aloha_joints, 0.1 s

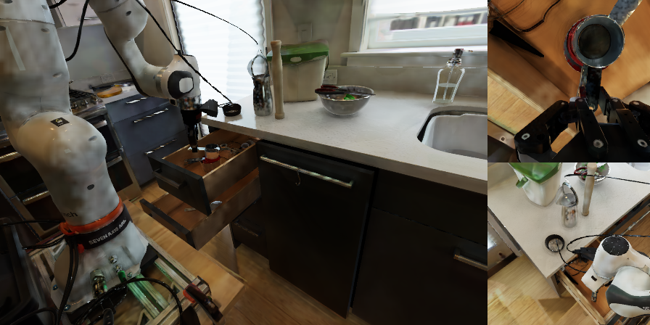R joints 4 8 18 -142 8 147 -122, 423 190 -52, -9 9 -99, -69 -73 0, 18. Camera -64 -567 365, 61 61 -51, 65 -75 -13
[0.076, 0.141, 0.305, -2.473, 0.137, 2.571, -2.129, 0.21]

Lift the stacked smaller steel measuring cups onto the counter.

[0.067, 0.101, 0.319, -2.485, 0.177, 2.541, -2.139, 0.00]
